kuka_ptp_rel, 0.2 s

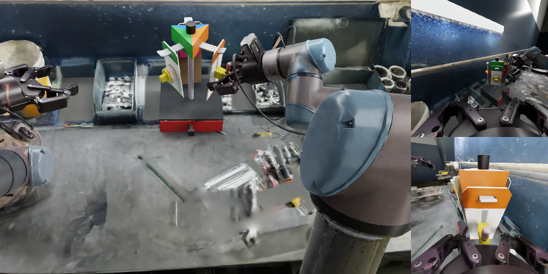R joints 82 -63 103 -157 -41 123, 698 -68 176, 38 71 -60, 88 -47 1, 70. L joints 91 -78 127 -203 -129 -162, 579 286 285, 71 -61 -35, -65 -76 0, 87. Camera 5 3 847, 59 -4 -81, -3 -100 3

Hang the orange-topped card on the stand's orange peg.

R: PTP_REL {A1 0.12, A2 0.41, A3 -0.04, A4 -1.03, A5 0.42, A6 0.50}
R: GRIP(59.8)
L: GRIP(87.6)
